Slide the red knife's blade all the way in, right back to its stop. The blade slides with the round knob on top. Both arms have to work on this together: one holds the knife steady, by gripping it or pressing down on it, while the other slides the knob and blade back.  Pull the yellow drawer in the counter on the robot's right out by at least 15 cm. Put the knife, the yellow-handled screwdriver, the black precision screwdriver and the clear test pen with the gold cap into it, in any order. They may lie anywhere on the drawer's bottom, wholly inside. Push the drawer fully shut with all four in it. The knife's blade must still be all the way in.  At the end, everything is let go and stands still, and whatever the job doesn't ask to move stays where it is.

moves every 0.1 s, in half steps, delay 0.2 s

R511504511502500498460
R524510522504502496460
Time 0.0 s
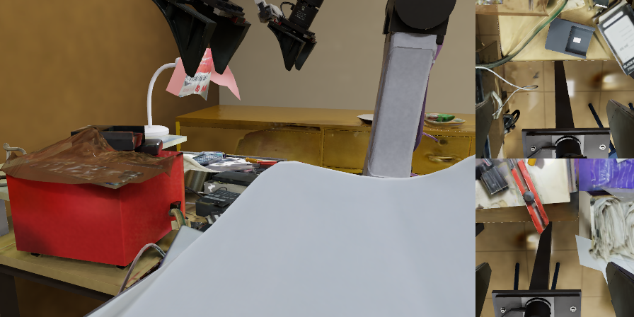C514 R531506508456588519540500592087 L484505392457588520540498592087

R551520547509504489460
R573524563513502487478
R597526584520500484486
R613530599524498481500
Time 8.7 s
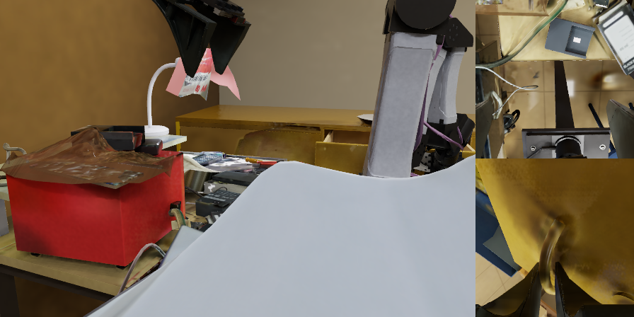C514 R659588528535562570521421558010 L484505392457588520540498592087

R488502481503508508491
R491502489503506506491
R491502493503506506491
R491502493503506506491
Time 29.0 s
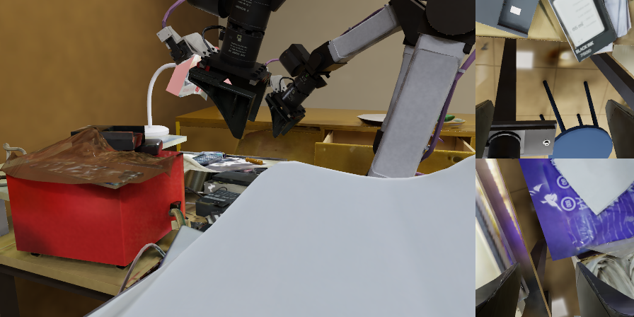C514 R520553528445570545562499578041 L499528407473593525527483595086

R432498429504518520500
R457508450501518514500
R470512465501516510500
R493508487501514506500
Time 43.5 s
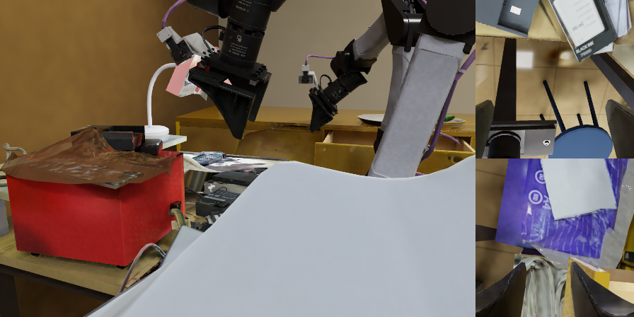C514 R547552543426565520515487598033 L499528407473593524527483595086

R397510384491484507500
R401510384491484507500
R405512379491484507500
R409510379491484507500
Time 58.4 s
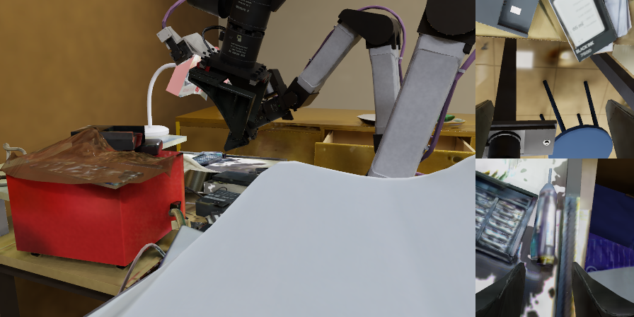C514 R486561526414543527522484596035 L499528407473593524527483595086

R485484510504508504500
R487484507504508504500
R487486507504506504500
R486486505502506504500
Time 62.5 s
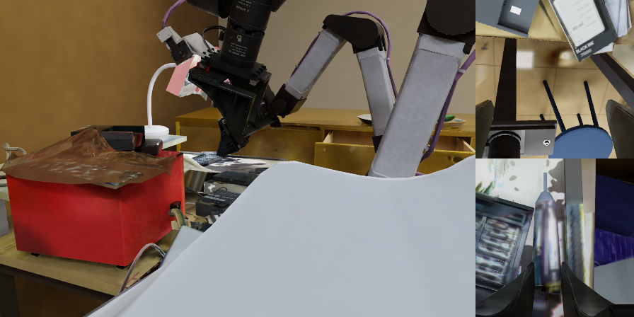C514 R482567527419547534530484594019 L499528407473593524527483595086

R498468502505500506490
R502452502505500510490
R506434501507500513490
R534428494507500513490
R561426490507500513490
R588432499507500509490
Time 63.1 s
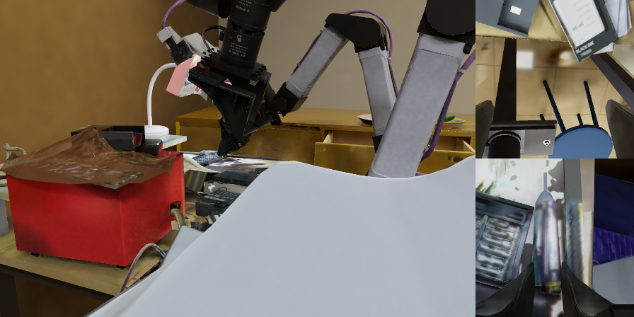C514 R484563526418546534531484594019 L499528407473593524527483595086

R600434518507502505490
R602440550506504503490
R594444571506504503490
R598450590506504501490
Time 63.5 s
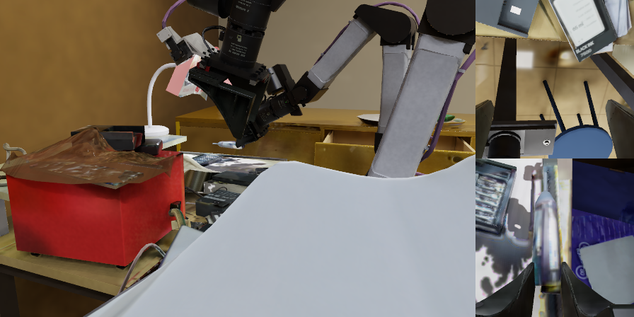C514 R503556530422548540537484592019 L499528407473593524527483595086

R603452596506502497490
R599436604510500501490
R592416611517498506490
R594412611519496508490
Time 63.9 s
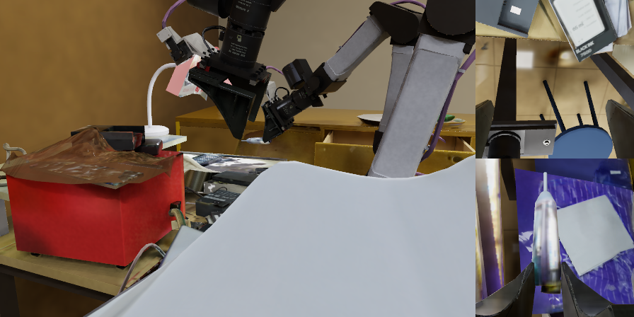C514 R522558544430557543544487589019 L499528407473593524527483595086

R599420604517496506490
R603430600517496506490
R609440597515498506490
R614448589513498507490
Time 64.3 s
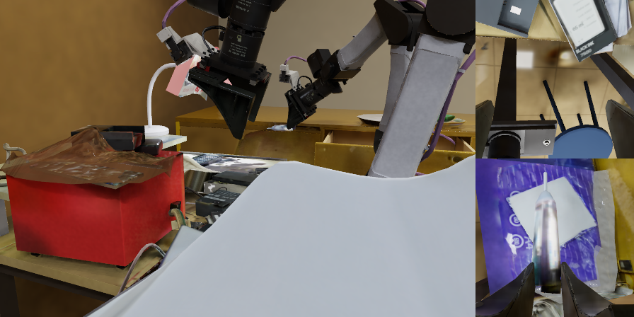C514 R542550561434557550551485585019 L499528407473593524527483595086

R620450586515498506490
R623454584517498508490
R627458581519500508490
R630464575519502510490
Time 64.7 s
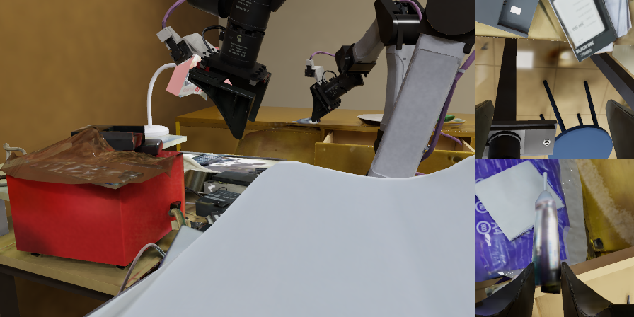C514 R565548575438557554558487580019 L499528407473593524527483595086

R634466570519502510490
R625474563519502510490
R615482558521500508490
R590514549519498506490
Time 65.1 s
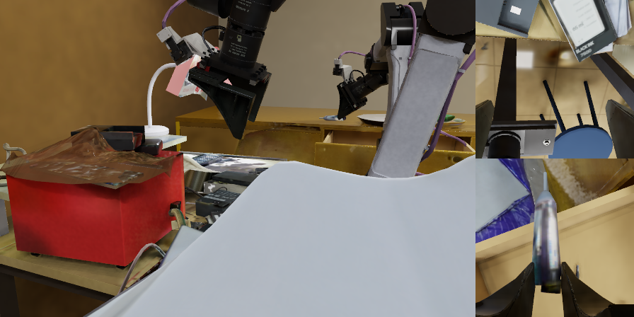C514 R590548587442555561566488574019 L499528407473593524527483595086

R575542542517496506490
R550574535515494505490
R533592529515494505490
R516604518512494503490
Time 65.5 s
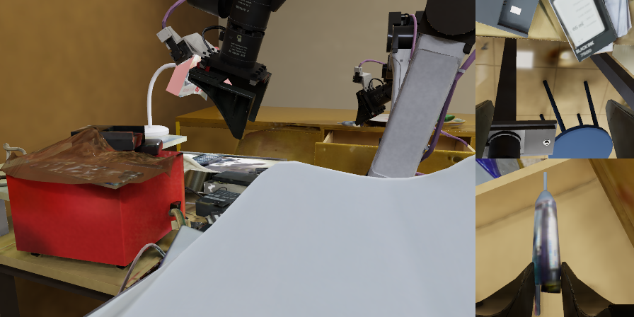C514 R604558593443552564569488571019 L499528407473593524527483595086

R502624504507494505490
R500622498503494506490
R500608496503494506490
R502578500505494506490
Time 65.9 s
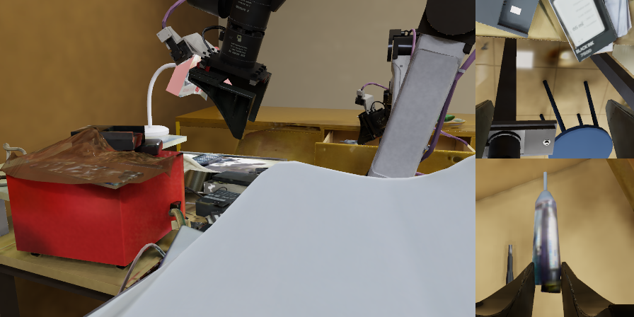C514 R606579597443550566569485571019 L499528407473593524527483595086

R503558506507494505490
R505540508508494503490
R507530511508496503490
R508506515512496503490
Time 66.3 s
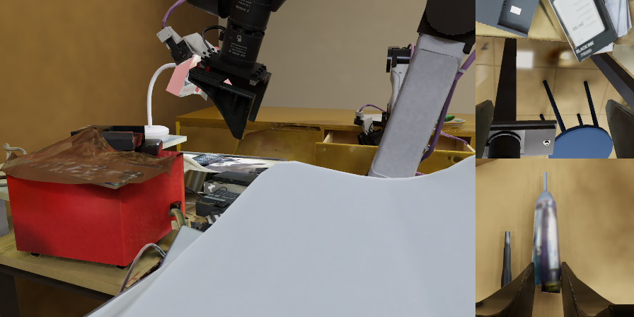C514 R606595596442551564569488572019 L499528407473593524527483595086

R507494513510496501490
R509492509508496501490
R509492509508498501490
R509492509508498501490
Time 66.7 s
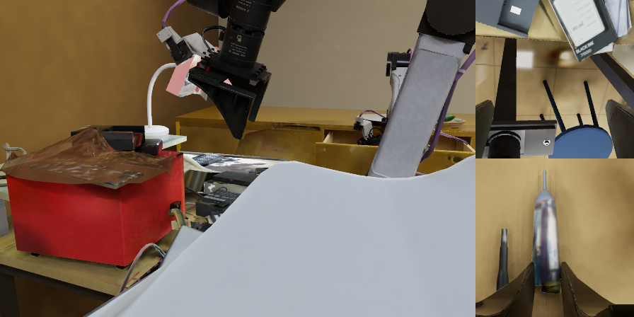C514 R606596597442549564568487572019 L499528407473593524527483595086

R509492507508498501490
R507494507506498501490
R507494505
R505494506
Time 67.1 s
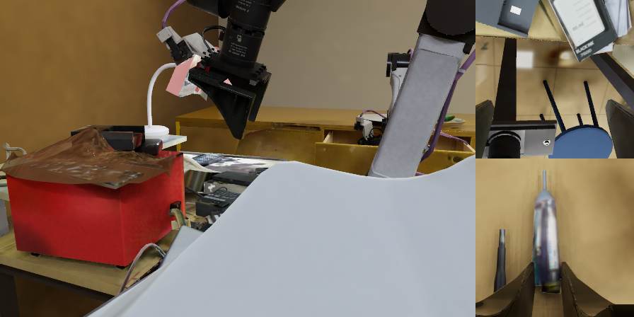C514 R606595598441548565568486572019 L499528407473593524527483595086

R502494504
R500494504
R498494502
R498494502
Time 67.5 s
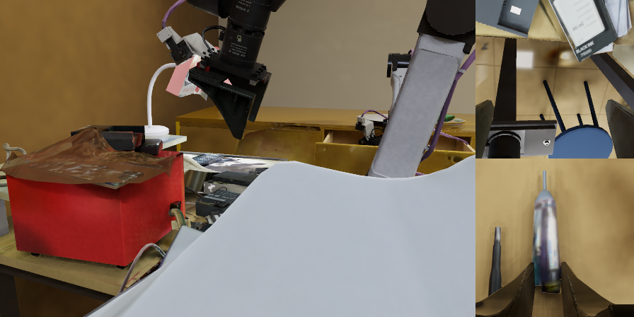C514 R607595598441547565568485572019 L499528407473593524527483595086

R498496502
R498496502
R498496502
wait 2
R500496500500500500524
R500496500500500500524
R503482506504500498520
R503466510508500497500
R505440512508500495500
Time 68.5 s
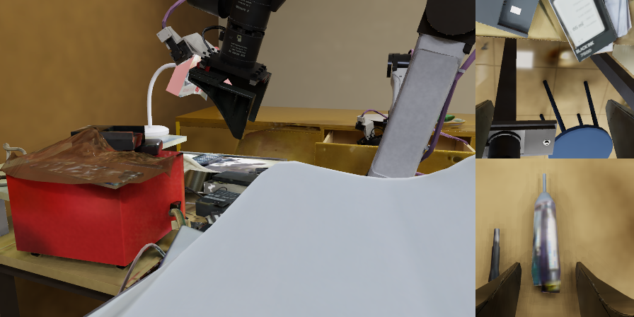C514 R607595598441547565568485572041 L499528407473593524527483595086

R505414512509502493500
R505366510509506491500
R507334507511508489500
R509324491508514485500
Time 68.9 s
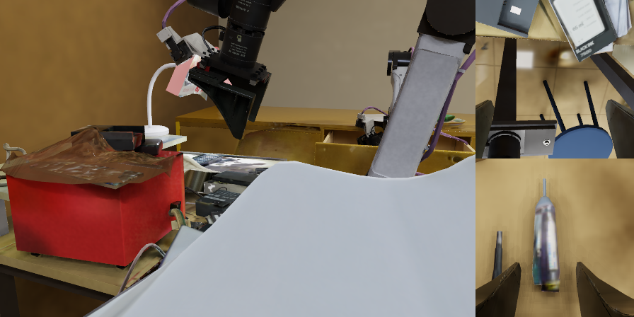C514 R607588598441547566568485572041 L499528407473593524527483595086

R512330477506518483500
R520362444504524481460
R527396415502528480460
R537448373499532476479
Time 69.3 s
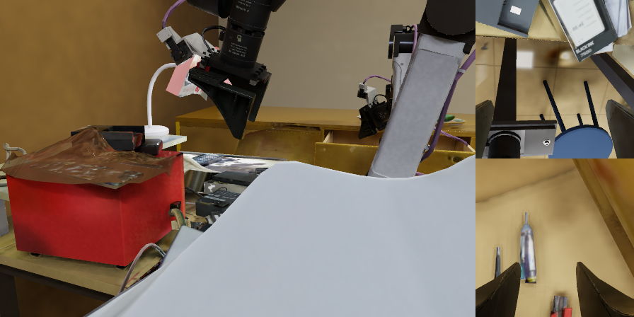C514 R609559597448546572570474567021 L499528407473593524527483595086

R555480349499536474500
R565502336503538470500
R568504338506536465500
R563508335508536465500
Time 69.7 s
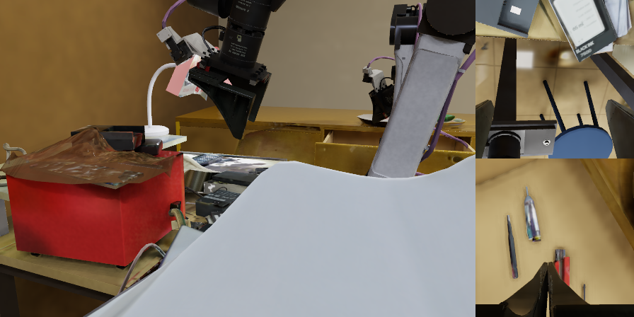C514 R614550575465549580576464555000 L499528407473593524527483595086

R563510337508534463500
R560518343506532465500
R554526348505528467500
R543550371501522474500
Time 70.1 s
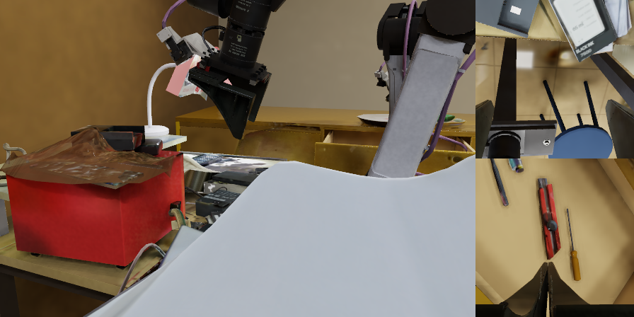C514 R625549548490546588577448536000 L499528407473593524527483595086

R531564396502514478500
R519594432501504486500
R514610456501500492500
R506616481
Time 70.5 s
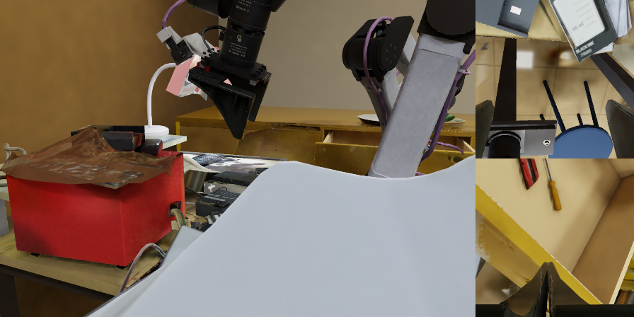C514 R635556529510543590573436523000 L499528407473593524527483595086

R497626490493496507500
R495600507493496509500
R494580515491498511500
R497550530493500509500
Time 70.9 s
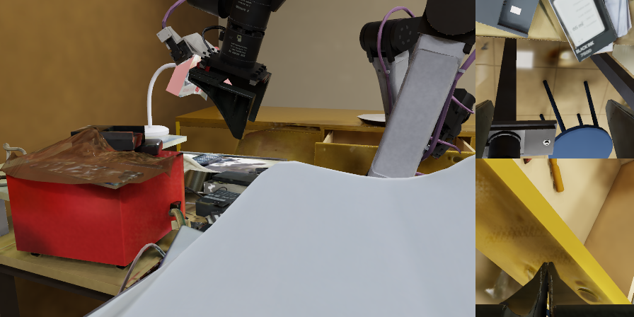C514 R639571530510542590570433523000 L499528407473593524527483595086

R500534542493502509500
R519518564495506507500
R533504587496506504500
R543498608498508502500
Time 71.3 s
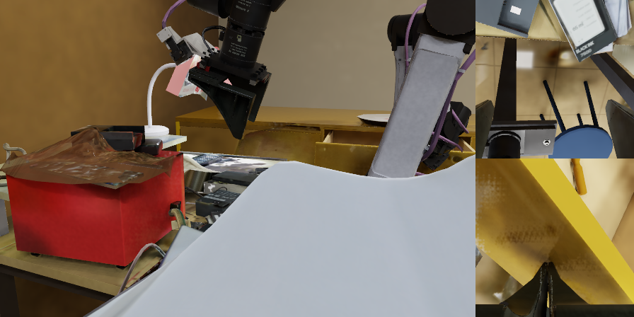C514 R639578536506544590571435527000 L499528407473593524527483595086

R547496618500508500500
R549496624500510500500
R549496626498510500500
R551496625498512500500
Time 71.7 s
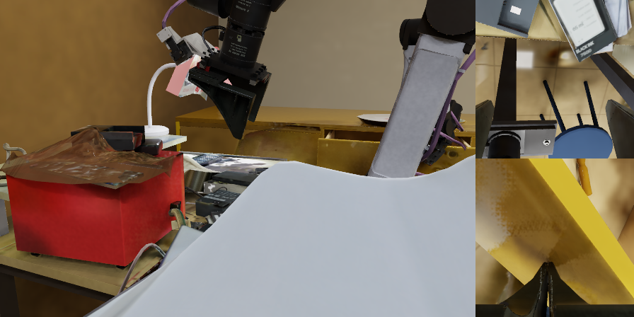C514 R646579555504544590571436528000 L499528407473593524527483595086

R551496625498512500500
R550496617500510500500
R548496612500510498500
R539498588498510498500
